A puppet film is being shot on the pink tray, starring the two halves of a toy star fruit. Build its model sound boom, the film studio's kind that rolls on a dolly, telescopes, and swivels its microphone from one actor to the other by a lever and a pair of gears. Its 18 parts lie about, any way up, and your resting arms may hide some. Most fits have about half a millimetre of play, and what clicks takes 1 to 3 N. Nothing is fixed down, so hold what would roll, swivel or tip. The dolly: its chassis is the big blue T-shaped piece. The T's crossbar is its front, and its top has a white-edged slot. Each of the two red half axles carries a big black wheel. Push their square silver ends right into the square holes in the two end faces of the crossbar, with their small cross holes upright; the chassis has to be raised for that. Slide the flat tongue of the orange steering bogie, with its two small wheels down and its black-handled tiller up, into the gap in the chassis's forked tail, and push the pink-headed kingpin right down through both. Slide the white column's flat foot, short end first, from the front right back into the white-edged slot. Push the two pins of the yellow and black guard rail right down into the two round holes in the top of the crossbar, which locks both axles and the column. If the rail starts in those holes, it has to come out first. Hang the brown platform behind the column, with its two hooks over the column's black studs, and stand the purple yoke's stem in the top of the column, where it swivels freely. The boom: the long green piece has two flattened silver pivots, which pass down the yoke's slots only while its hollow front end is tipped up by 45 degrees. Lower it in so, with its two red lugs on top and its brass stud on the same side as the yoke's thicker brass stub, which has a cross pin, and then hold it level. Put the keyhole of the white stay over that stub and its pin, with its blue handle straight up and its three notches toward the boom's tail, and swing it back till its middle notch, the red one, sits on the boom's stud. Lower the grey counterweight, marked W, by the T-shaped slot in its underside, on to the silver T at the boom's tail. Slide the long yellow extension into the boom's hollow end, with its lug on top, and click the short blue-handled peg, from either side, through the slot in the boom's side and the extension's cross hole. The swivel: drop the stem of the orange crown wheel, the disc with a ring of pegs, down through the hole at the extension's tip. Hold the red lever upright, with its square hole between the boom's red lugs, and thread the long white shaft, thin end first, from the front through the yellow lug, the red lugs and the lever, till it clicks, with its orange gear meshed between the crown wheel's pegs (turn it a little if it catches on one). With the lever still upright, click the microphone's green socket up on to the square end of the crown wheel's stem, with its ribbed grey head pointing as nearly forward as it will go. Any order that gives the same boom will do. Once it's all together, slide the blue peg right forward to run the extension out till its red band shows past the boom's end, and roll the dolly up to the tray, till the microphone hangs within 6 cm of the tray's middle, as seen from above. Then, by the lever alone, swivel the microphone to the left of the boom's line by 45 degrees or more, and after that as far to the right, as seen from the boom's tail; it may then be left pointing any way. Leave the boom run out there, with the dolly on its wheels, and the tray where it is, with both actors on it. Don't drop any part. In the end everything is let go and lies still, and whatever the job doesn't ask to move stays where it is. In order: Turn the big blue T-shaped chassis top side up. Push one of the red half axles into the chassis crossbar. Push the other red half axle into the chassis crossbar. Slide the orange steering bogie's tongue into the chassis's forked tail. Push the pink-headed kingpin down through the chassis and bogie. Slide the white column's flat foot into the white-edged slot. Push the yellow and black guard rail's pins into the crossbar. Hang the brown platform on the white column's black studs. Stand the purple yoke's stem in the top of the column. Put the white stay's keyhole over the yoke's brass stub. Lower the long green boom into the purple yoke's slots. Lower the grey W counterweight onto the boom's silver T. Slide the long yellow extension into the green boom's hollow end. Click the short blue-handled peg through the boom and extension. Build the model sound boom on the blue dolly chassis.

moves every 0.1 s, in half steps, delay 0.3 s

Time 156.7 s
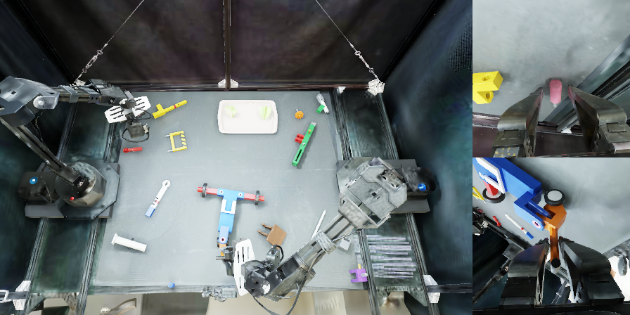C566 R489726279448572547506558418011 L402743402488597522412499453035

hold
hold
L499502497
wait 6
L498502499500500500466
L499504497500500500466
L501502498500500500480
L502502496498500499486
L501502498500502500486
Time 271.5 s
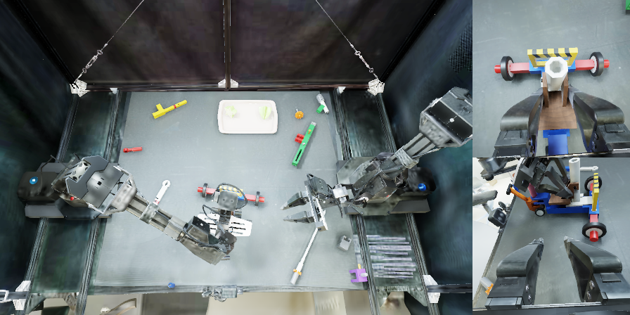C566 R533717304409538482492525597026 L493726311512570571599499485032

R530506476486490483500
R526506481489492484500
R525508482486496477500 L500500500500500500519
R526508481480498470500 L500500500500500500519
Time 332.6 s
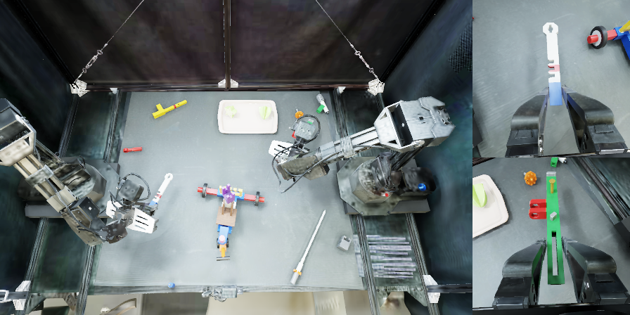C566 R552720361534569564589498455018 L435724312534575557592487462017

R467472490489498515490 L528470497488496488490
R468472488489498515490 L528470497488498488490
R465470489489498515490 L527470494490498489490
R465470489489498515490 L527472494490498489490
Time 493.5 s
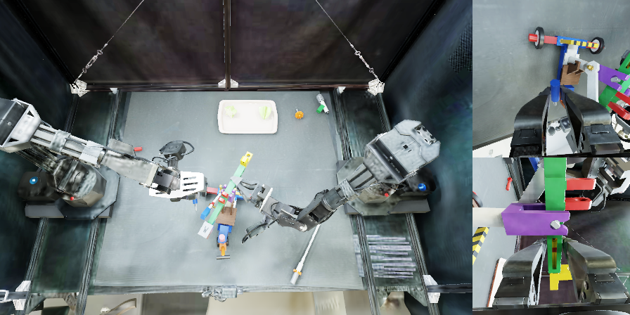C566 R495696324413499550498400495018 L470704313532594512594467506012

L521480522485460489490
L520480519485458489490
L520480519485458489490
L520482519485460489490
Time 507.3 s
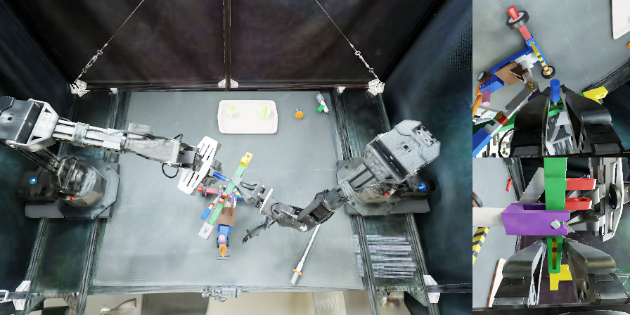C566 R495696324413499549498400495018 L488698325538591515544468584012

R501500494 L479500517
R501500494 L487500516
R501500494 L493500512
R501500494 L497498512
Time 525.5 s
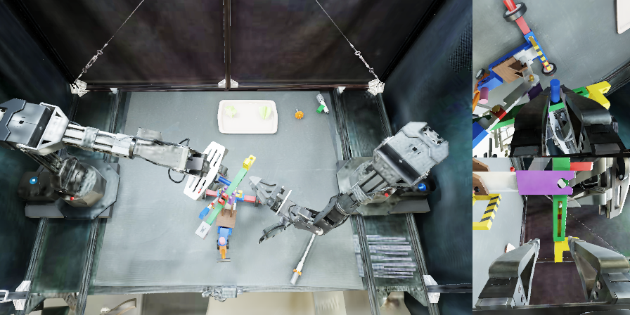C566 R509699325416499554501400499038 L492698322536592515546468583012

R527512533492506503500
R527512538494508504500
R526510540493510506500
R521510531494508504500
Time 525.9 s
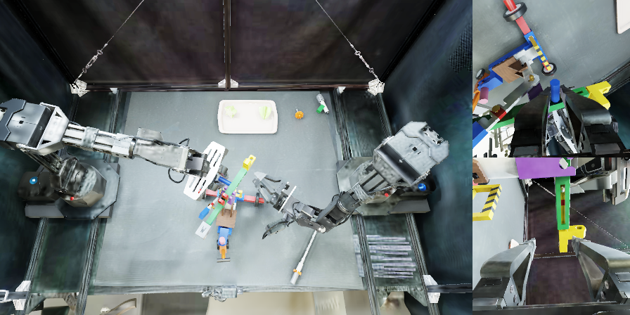C566 R512701328417499556504400504047 L492698322536592515546468583012

R523512532495508502500
R522514534495506502500
R525516537495508502500
R525516537495508502500
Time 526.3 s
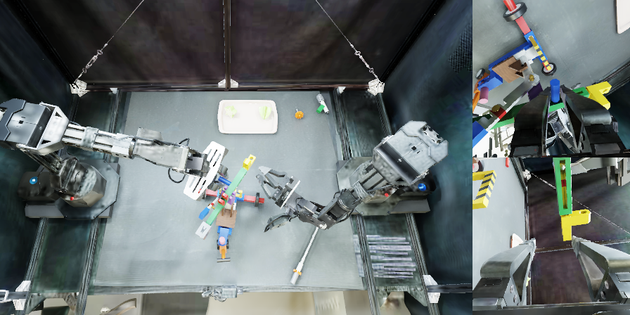C566 R515702333420498559508401508047 L492698322536592515546468583012

R525518537495508502500
R527520538495508502500
R528520541495508502500
R525516537496508500500
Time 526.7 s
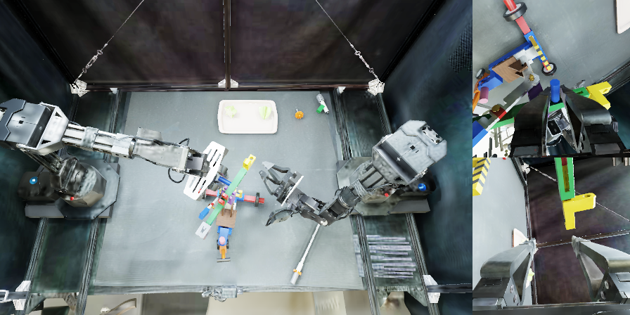C566 R518703337422498562512401512047 L492698322536592515546468583012

R526516535496508500500
R528518536493510501500
R528518536493510501500
R529518539493510501500
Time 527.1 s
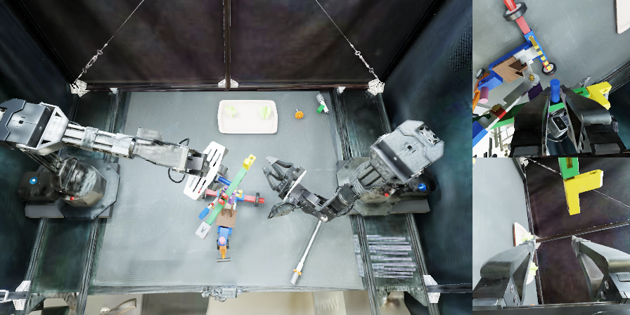C566 R521705342424499565515402516047 L492698322536592515546468583012

R529518539495508502500
R529518539495510502500
R527518538493510501500
R526516535486516507500
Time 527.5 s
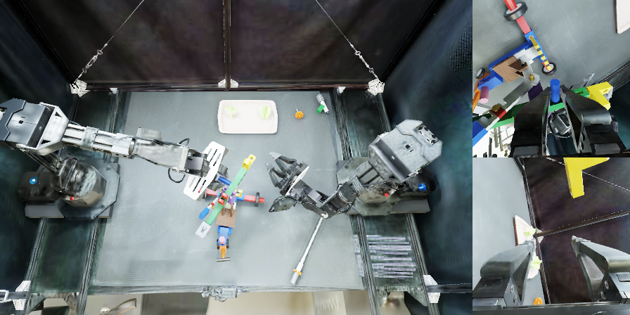C566 R524707346427500569519404520047 L492698322536592515546468583012

R525516533478524510500
R525516528472528514500
R522514525469528517500
R518508523468528519500
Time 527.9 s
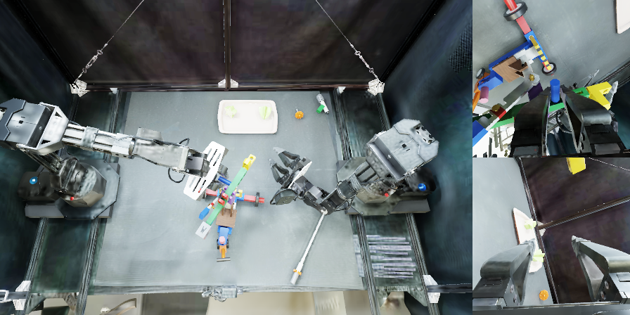C566 R527709351432502574525407525047 L492698322536592515546468583012

R518508525468530519500
R518508525469530521500
R518508523469530521500
R516508522467530521500
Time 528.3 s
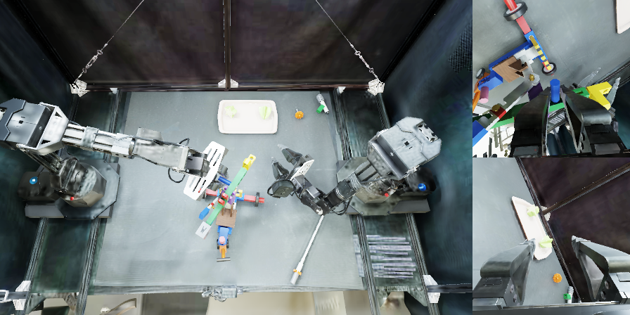C566 R530711355444510582538415536047 L492698322536592515546468583012

R516508522467530521500
R515508520467530521500
R515508520467528521500
R515508520469528521500
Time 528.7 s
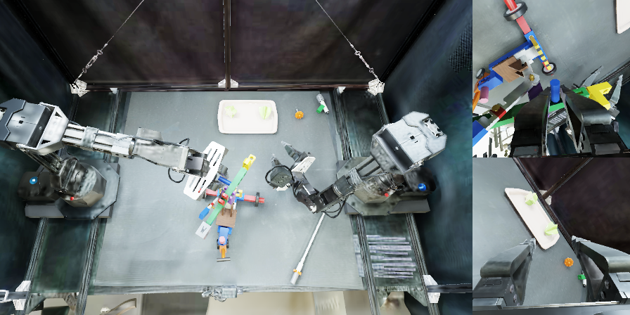C566 R533713358457520588555428543047 L492698322536592515546468583012

R515508520469530521500
R514508519469530521500
R514508519467530521500
R514508519467528521500
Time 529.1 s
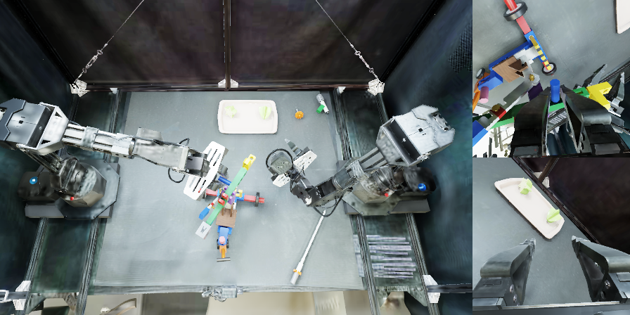C566 R535714361469532590570444544047 L492698322536592515546468583012

R514508519469528521500
R515508520469528521500
R515508522469528521500
R518510525476522516500
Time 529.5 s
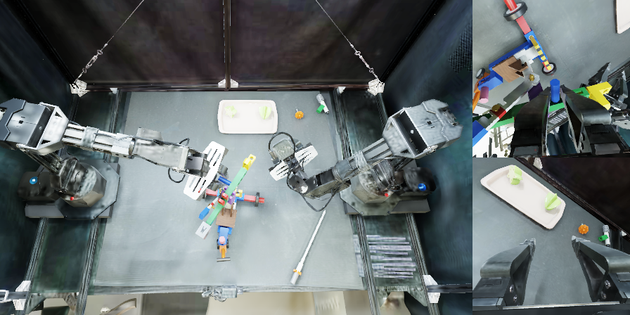C566 R537716364480546587583460540047 L492698322536592515546468583012

R517510527484514511500
R517510527490508509500
R520514528491508505500
R526516531492508503500
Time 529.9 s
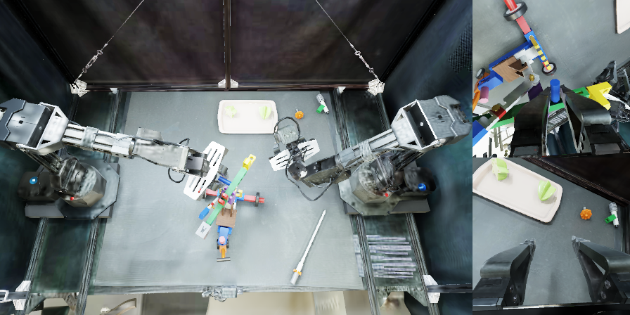C566 R540717367487557581591474533047 L492698322536592515546468583012

R526516531494508504500
R526516531494506504500
R524514526494504504500
R525514528492506503500
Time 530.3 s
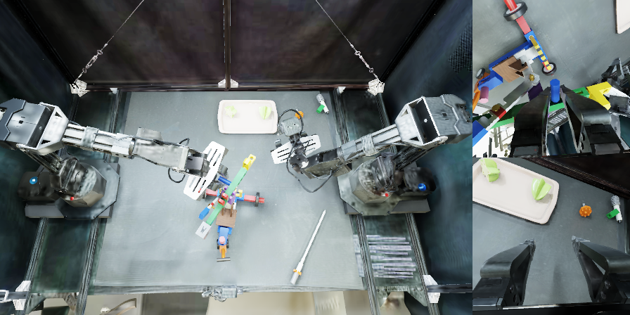C566 R542719372488561578594481529047 L492698322536592515546468583012

R527514529492506503500
R525514528492506503500
R527516529493506501500
R527516529493506501500
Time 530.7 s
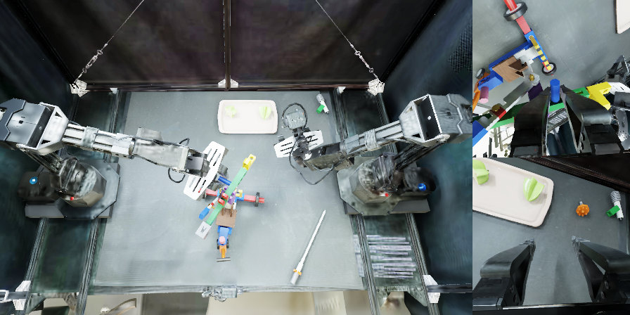C566 R545720376489564576595485526047 L492698322536592515546468583012

R527518529492506503500
R528518527492506503500
R526516524493506501500
R525514524493504501500
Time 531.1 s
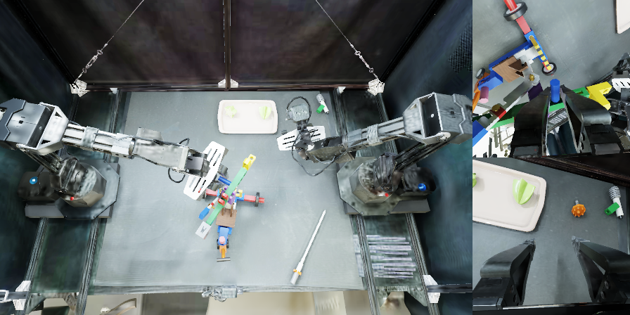C566 R548723381491567574597489522047 L492698322536592515546468583012

R526516526493504501500
R528518527492506503500
R528518527492506503500
R526518524493506501500
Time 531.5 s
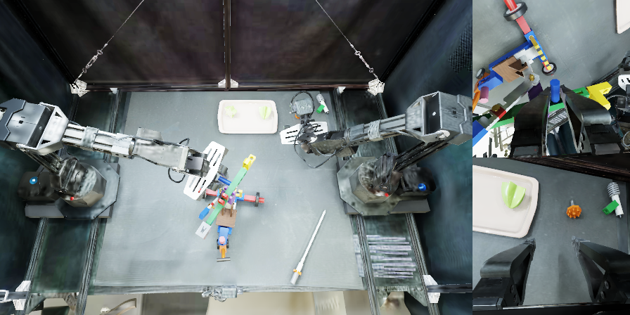C566 R551724386491570571598493519047 L492698322536592515546468583012

R525514524493504501500
R523516518493504501500
R521516516493504501500
R522516514494502499500
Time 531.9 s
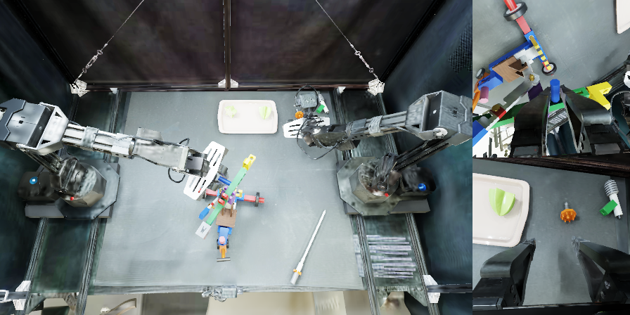C566 R554726391492572569599497515047 L491698322536592515546468583012

R518514508
R518516508496502498500
R517516507
R517518507
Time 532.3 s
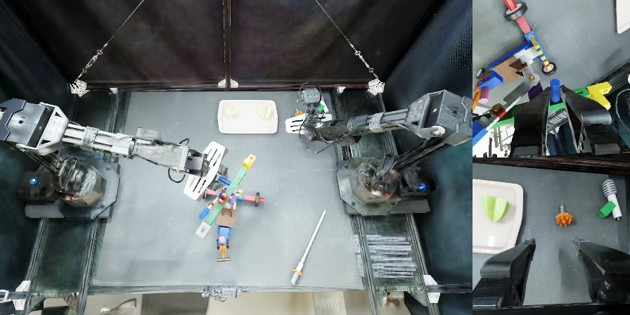C566 R556727394492574567599499512047 L491698322536592515546468583012

R518518508
R517518507494500498500
R517518505494502498500
R515518505
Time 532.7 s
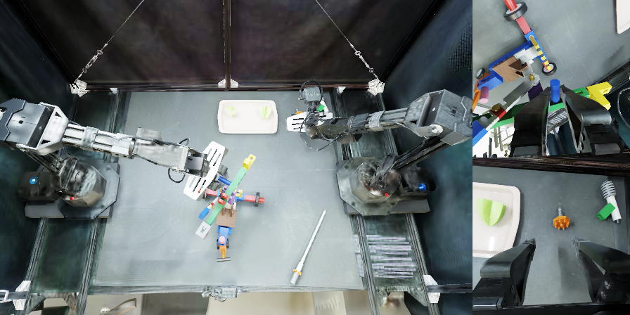C566 R557728396492574567599500512047 L491698322536592515546468583012

R515516506
R513516506
R515516505
R513514506496502498500
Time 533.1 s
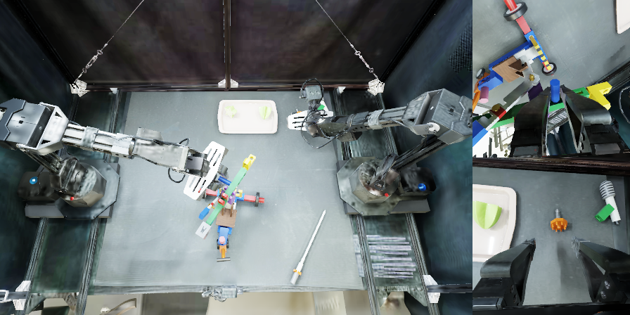C566 R558729398492575566599501511047 L491698322536592515546468583012

R513516506
R513516506
R513514506
R511512505496500500500
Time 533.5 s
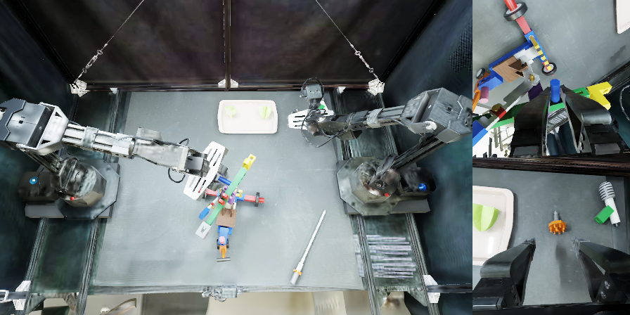C566 R559730399492575566599501511047 L491698322536592515546468583012

R510512502
R509510499
R508508497
R506508496
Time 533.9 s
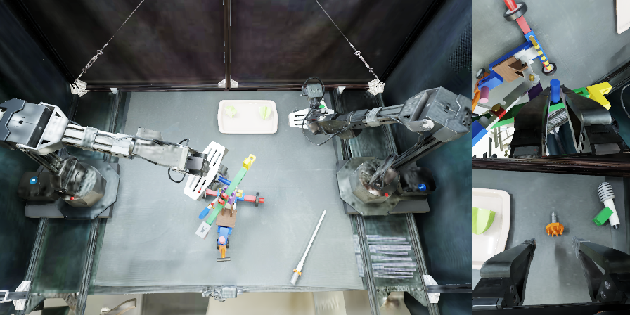C566 R560731400492575565599501510047 L491698322536592515546468583012

R506510496
R506508496
R505506498
R505504498
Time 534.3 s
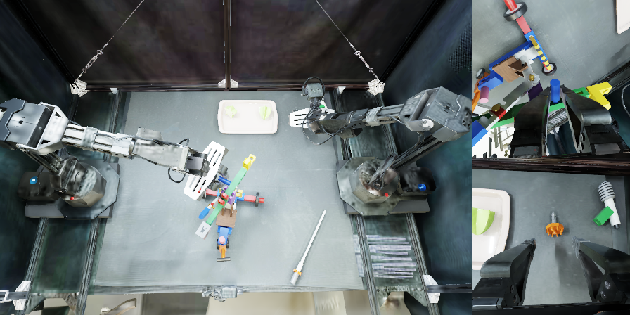C566 R560731401492576565599502510047 L491698322536592515546468583012

R504502500
hold
hold
hold
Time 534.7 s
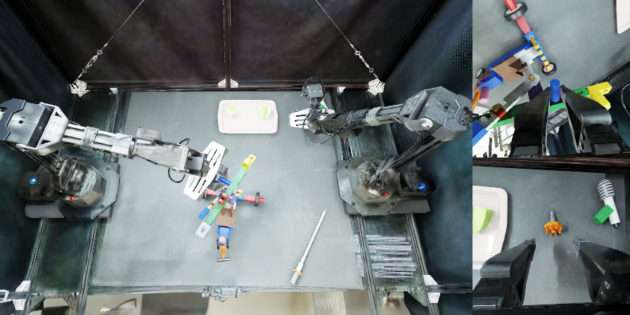C566 R561732400493576564599501510047 L491698322536592515546468583012

hold
R500510504
R500516511
R500518515501498498500
R497516516
R495514517
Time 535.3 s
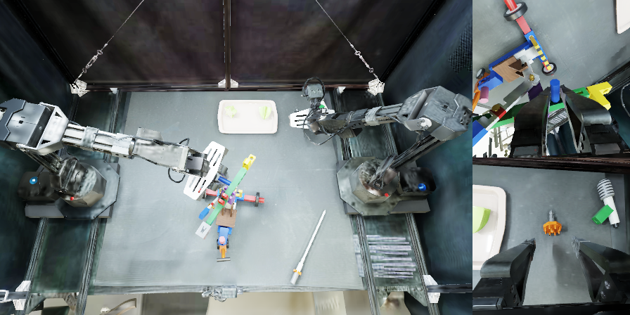C566 R561733401493577564599500511047 L491698322536592515546468583012

R493510517501498503500
R490506518
R488504517503498503500
R490502518
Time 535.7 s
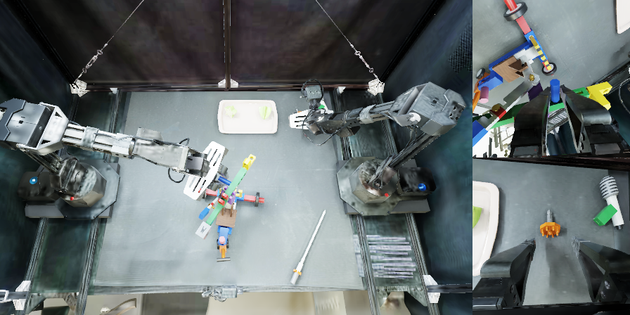C566 R562737402493577563599499511047 L491698322536592515546468583012

R492500514
R492500514
R489500515
R489502515
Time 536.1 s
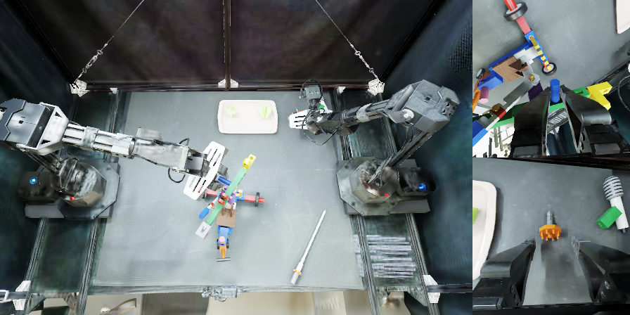C566 R562739404493577563599499513047 L491698322536592515546468583012

R488500517
R491500516
R491500516
R491500516
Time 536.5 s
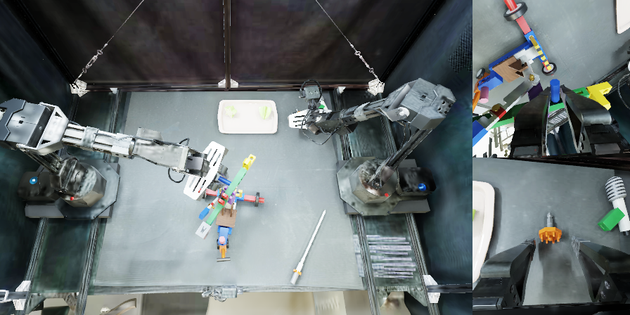C566 R562740405493577563599499513047 L491698322536592515546468583012

R489500515
R489500515
R489500515
R493498512
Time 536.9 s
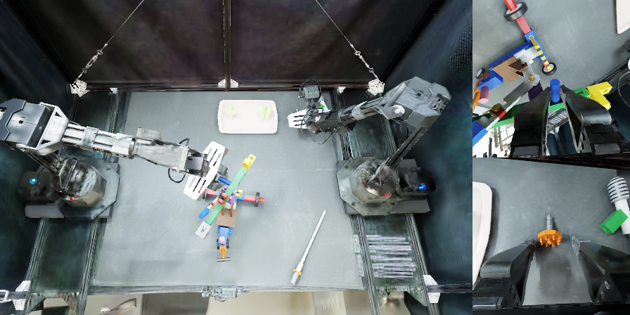C566 R561742406493577563599499513047 L491698322536592515546468583012

R493498510
R493498506
R495498507
R496500505
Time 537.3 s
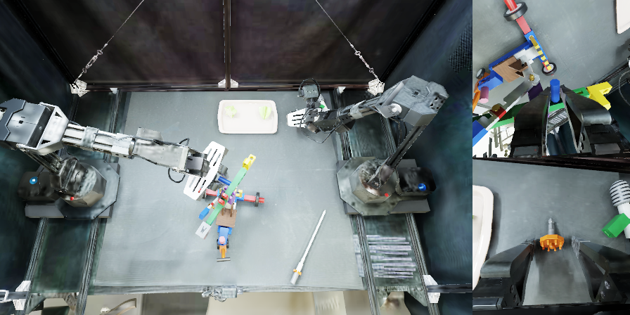C566 R561742407492577564599500513047 L491698322536592515546468583012

R495498507
R496498505
R497498503
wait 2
R497496501502498501500
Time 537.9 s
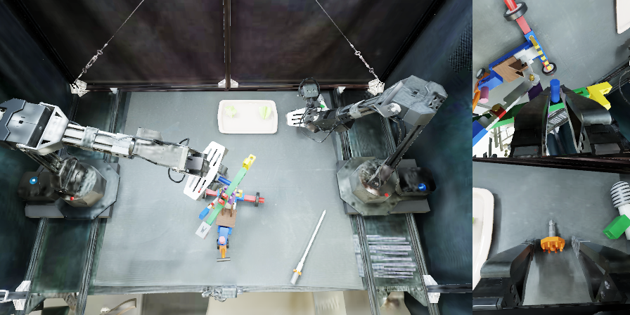C566 R560742408492576564599500512047 L491698322536592515546468583012

R495494502
R496494500
R496496498
R497496501
R496494500
R497494501
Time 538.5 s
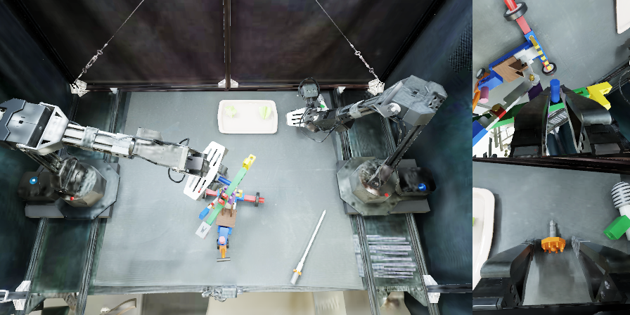C566 R560742408492576564599500513047 L491698322536592515546468583012

R496494500
R495494502
R497496501
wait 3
R498500499500498500460
R499500497500498500460
R500500500500500500467
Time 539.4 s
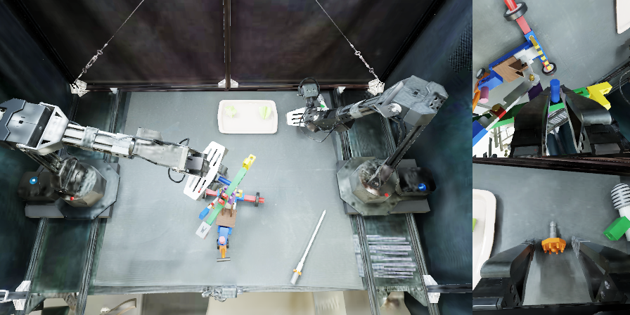C566 R560741408491576564599500513047 L491698322536592515546468583012

R501500498498500499472
R503500499497500501472
R500500500500500500472
R500488500
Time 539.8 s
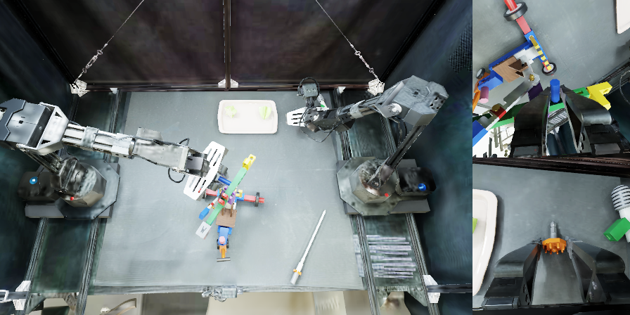C566 R560741408491576564599500513030 L491698322536592515546468583012

R502478501
R500468500
R500466500
R498478499
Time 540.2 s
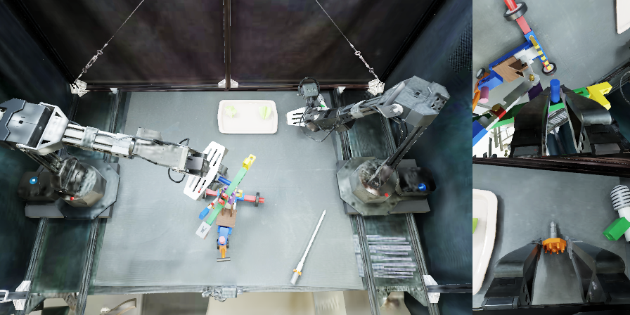C566 R560741408491576564599500513030 L491698322536592515546468583012

R498490499
R497496501
R495498502
hold
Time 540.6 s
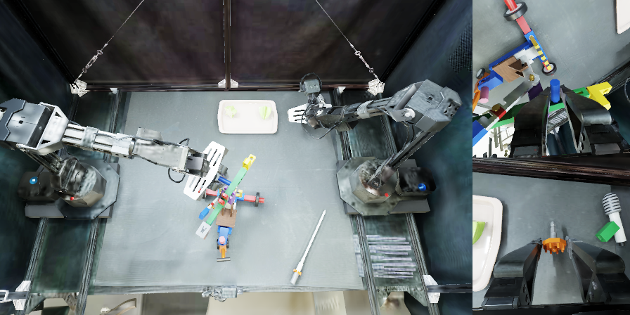C566 R560736408492576565599500513029 L491698322536592515546468583012

hold
hold
hold
hold
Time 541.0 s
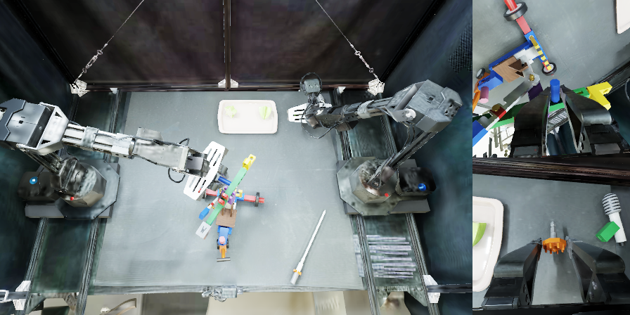C566 R560735408491576565599500513029 L491698322536592515546468583012

hold
R498490495
R493480491
R490470489
R490474489
R488476486497504503490
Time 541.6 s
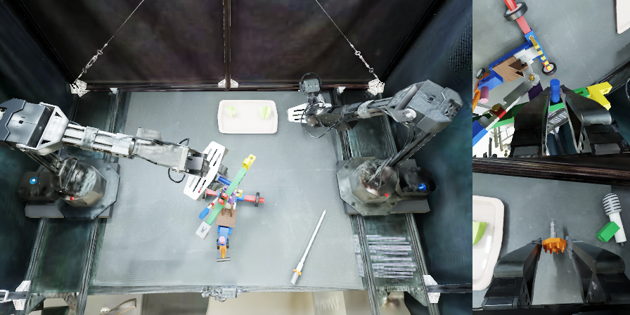C566 R560735408492576564599500514029 L491698322536592515546468583012

R486478481494504504490
R481476479491506505490
R482478477489506504490
R480478476489506504490
